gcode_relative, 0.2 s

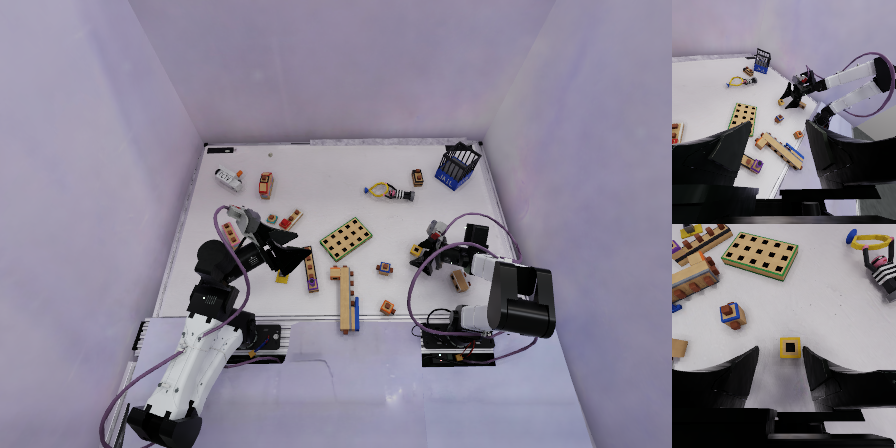R 250 -220 38, 44 80 -41, 86 -50 -6, 69. L 171 131 278, 55 -84 3, -76 -48 43, 82. Camera -178 27 953, 51 1 -86, 0 -100 -2

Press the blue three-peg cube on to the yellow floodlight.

T1 G91 G1 X-3.3 Y20.0 Z25.4 A-0.6 B-2.1 C2.9 S70.0
